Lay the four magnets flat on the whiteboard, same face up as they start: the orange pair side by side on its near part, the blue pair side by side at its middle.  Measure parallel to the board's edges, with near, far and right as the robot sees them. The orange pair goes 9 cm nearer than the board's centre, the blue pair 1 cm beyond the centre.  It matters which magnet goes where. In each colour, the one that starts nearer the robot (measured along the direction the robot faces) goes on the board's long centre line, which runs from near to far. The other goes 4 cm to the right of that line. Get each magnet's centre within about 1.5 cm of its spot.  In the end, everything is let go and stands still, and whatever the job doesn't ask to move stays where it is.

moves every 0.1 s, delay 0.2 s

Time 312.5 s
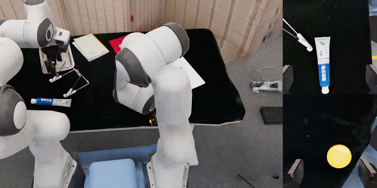C552 R511793435499600500545501411064e508633390 L408723459500600498495498400085e402637342

R504500499
R503500499
R503500499
R503500499
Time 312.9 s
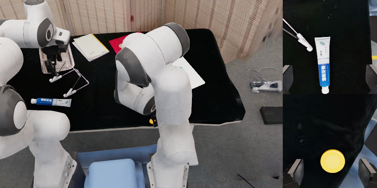C552 R512793434499600500545501411064e508633390 L408723459500600498495498400085e402637342

R503500499
R503501499500500499460
R503502498500500499460
R503502498500500499460
R502501499500500499460
R502501500500500499469
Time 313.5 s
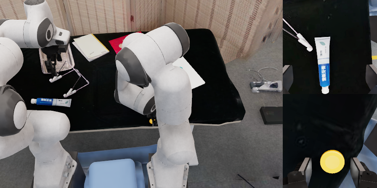C552 R512794434499600500545501411032e508633390 L408723459500600498495498400085e402637342

R500500500500500500500
hold
hold
R500500500500500500514
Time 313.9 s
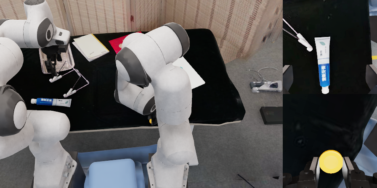C552 R512794434499600500545501411027e508633390 L408723459500600498495498400085e402637342

R500491500500500500473
R500482500500500500473
R503475504500499500467e459508421
R505469509500498499473e449514409
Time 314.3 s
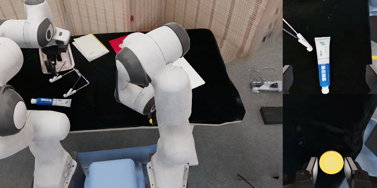C552 R513793435498600501543501410027e507633388 L408723459500600498495498400085e402637342

R515465525502497497473e446515420
R523461542504496495473e449516436
R526464548505496494490
R529473548504498495490
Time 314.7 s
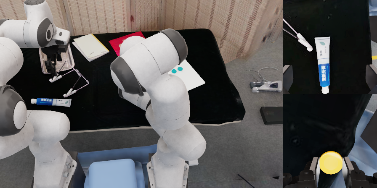C552 R515788436495600497543500410028e503633380 L408723459500600498495498400085e402637342

R529482543502499496490
R530487541
R528492541
R525495542
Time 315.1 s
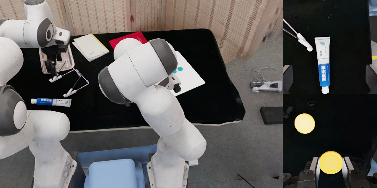C552 R525782449500600502544502410028e498635378 L408723459500600498495498400085e402637342

R520498542498499502490
R518499544498499503490
R518500545499499503490
R518500546500500503490
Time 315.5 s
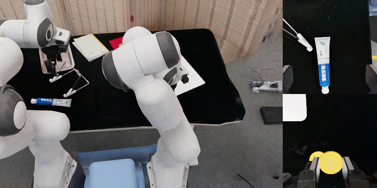C552 R535780460503600501545499411028e501635389 L408723459500600498495498400085e402637342

R519502546
R520503545e503513539
R522504543
R523508540
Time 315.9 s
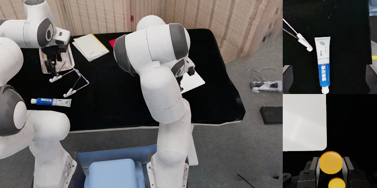C552 R542781474500600502544502410028e508636400 L408723459500600498495498400085e402637342

R525513538497499498490
R526519535496499497490
R519521524495500496490
R516525519494500496490
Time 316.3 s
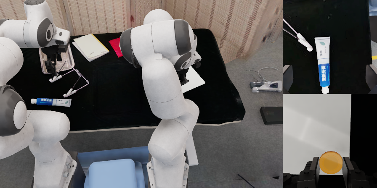C552 R549779486496600506545507411028e510639409 L408723459500600498495498400085e402637342

R512527516494499496490
R510527516495499497490
R510526514495499497490
R509524512496499498490
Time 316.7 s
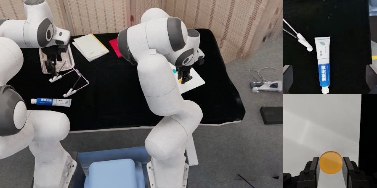C552 R554783492498600504545505411028e508644417 L408723459500600498495498400085e402637342

R506521508496500499490
R503520506496500499490
R501521504496500499490
R500522503496499499490
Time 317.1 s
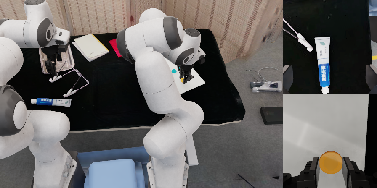C552 R557785495500600504545503411028e506647421 L408723459500600498495498400085e402637342

R500523503496499500490
R500524502497499499490
R501521502497500499490
R500519501497500499490
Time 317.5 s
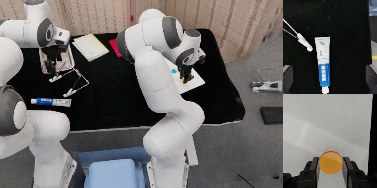C552 R557787496499600503545503411028e506649423 L408723459500600498495498400085e402637342

R500516501497500499490
R499515501497500499490
R499514501497500499490
R499514500497500499490
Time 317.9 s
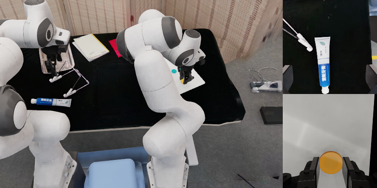C552 R557788496500600503545503411028e506650425 L408723459500600498495498400085e402637342

R499515500497500499490
R499515500497500499490
R499515500497500499490
R499515500497500499490
R499515500497500499490
R500514499497499499490
R501511499497499499490
R502507499
R502503500
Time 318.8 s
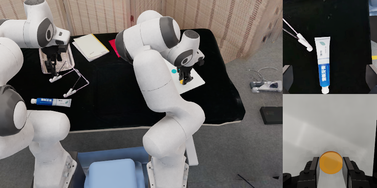C552 R557791496500600501545501411028e505652426 L408723459500600498495498400085e402637342

hold
hold
hold
hold
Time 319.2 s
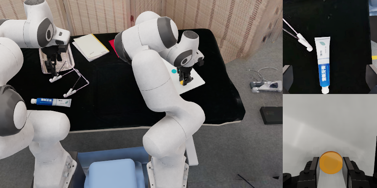C552 R557792496501600501545500411028e504654427 L408723459500600498495498400085e402637342

hold
hold
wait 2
R500500500500500500537
R500501500500500500537
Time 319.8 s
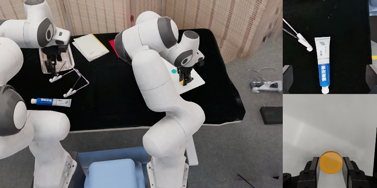C552 R557792496500600500545500411028e504654427 L408723459500600498495498400085e402637342

R500501500500500500537
R500500500500500500527
R498494498500500500515
R497487496
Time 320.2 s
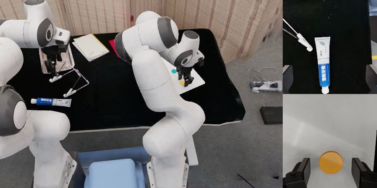C552 R557792496500600500545500411061e504654427 L408723459500600498495498400085e402637342

R488480485
R479474475
R477476473
R469479463
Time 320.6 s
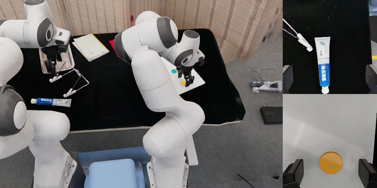C552 R557790496501600501546500411064e503652425 L408723459500600498495498400085e402637342

R466482456
R466484453
R464488450
R461492449
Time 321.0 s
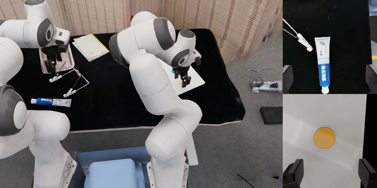C552 R550786489502600500546499411064e500647417 L408723459500600498495498400085e402637342

R461495449
R461500449
R461505449e522476463
R463507451e521480469
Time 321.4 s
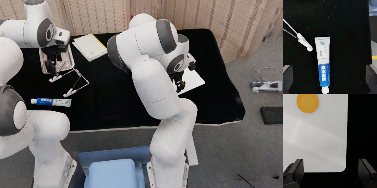C552 R541784478502600500546499411064e501641407 L408723459500600498495498400085e402637342

R471506461
R475509467
R478511471501501503500
R480512473501502503500
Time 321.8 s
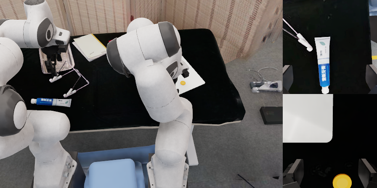C552 R534786468503600500547498412064e501638401 L408723459500600498495498400085e402637342

R481512475501501503500
R483510478501501503500
R487506482501501503500
R490506485501500503500
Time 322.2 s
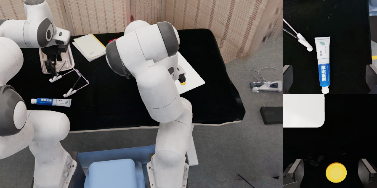C552 R530789464503600500546498411064e501638401 L408723459500600498495498400085e402637342

R491506487501500503500
R492508488501500503500
R493508489
R495507490
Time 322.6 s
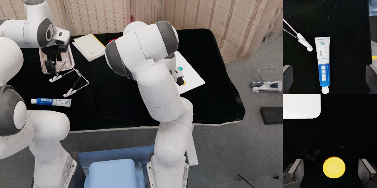C552 R528792462502600499545499411064e500639402 L408723459500600498495498400085e402637342

R496504492
R498502494e501499498
R498500495e501499497
R499500495
